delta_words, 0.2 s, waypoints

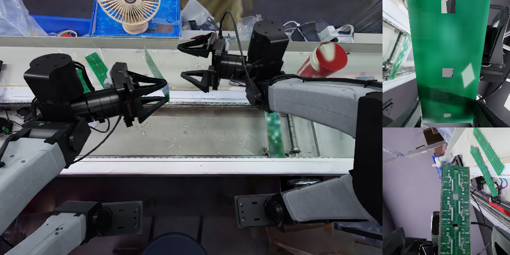R -2 395 294, -96 14 23, 7 95 -30, 75. L -55 378 201, 91 20 36, 5 -92 40, 44. Camera 684, 3 95 30, 100 -3 0

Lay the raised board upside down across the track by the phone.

R left 10 up 9 near 1 tipnear 1 ccw 3 tipleft 3 open 1 L right 7 up 19 away 1 tipaway 5 tipright 3 close 11
